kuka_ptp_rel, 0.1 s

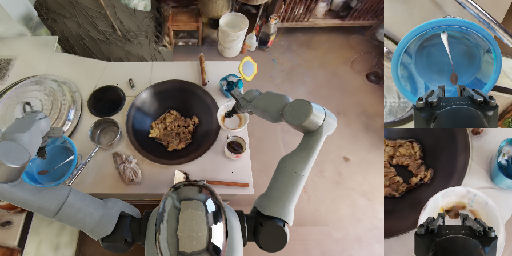R joints -131 -68 52 82 117 -22 -13, 595 -187 77, 27 23 -94, 65 -76 0, 31. L joints 91 46 0 -87 -35 8 50, 316 713 194, -12 40 -91, -96 -28 0, 25. Camera -12 -9 1210, 42 2 -91, 0 -100 -2

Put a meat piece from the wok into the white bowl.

R: PTP_REL {A1 -1.53, A2 -0.27, A3 -0.10, A4 -0.82, A5 0.00, A6 1.01, A7 0.24}
R: GRIP(25.2)
